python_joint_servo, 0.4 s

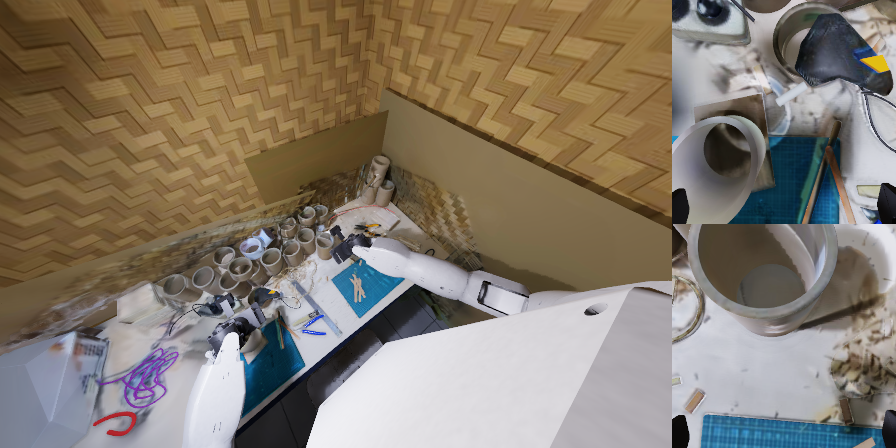R joints 5 -33 23 104 -58 -51 -35, 490 -230 174, 48 4 -88, 10 -99 1, 89. L joints -9 33 -21 -116 78 54 -59, 442 213 229, 42 0 -91, 0 -100 0, 89. Torso joints -132. Base. Head -35 56. Camera 184 14 944, 46 -33 -82, -58 -81 0
right.servo_j([0.089, -0.582, 0.402, 1.818, -1.004, -0.893, -0.607])
right.gripper.move(0.089)
left.servo_j([-0.153, 0.568, -0.364, -2.023, 1.355, 0.944, -1.035])
left.gripper.move(0.089)
torso.move(-0.132)
base.move(0.000, 0.000, 0.000)
head.move(-0.614, 0.970)

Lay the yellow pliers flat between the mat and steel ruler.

right.servo_j([-0.027, -0.785, 0.561, 1.728, -1.017, -0.822, -0.363])
